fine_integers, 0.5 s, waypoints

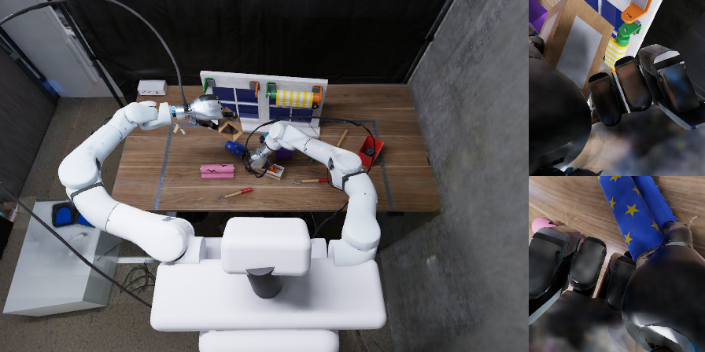R 576 97 28, 63 40 -66, 73 -58 35, 51, tips -27 -131 246, -26 -194 247, -5 -142 145, 20 -138 143, 37 -147 131. L 556 167 338, 38 -34 -86, 39 -78 48, 52, tips -47 137 233, -48 202 231, -20 155 132, 0 156 130, 15 166 116. Camera -180 -10 1308, 46 2 -89, 2 -100 -2
57567,9702,2782,-24511,-14235,-12790,5148,-2736,-13079,24621,-2575,-19439,24662,-505,-14210,14482,2048,-13797,14338,3666,-14737,13108,55555,16720,33792,25819,6775,3977,5200,-4674,13660,23287,-4846,20158,23122,-1969,15460,13237,17,15556,13017,1478,16598,11597

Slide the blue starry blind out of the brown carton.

57567,9702,5282,-24538,-14392,-12847,5414,-2710,-13140,24614,-2552,-19368,24656,-506,-14211,14481,2051,-13791,14347,3666,-14737,13107,55535,16660,33769,25749,6736,3826,2970,-4677,13652,23288,-4851,20169,23122,-1970,15461,13235,17,15556,13017,1477,16599,11596
